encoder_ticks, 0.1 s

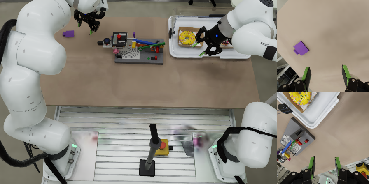R joints -110 48 128 -145 -17 127 81, 405 -243 200, 6 42 -91, -72 -61 -33, 48. L joints -14 15 2 -103 19 113 6, 603 334 101, -3 33 -94, -43 -86 -28, 70. Camera -208 25 1051, 42 1 -91, 2 -100 0
794,2594,3507,393,1851,3494,2973,48,1886,2223,2068,875,2264,3338,2112,70

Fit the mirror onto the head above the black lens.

794,2594,3507,393,1851,3494,2973,48,1882,2235,2073,890,2271,3328,2083,70
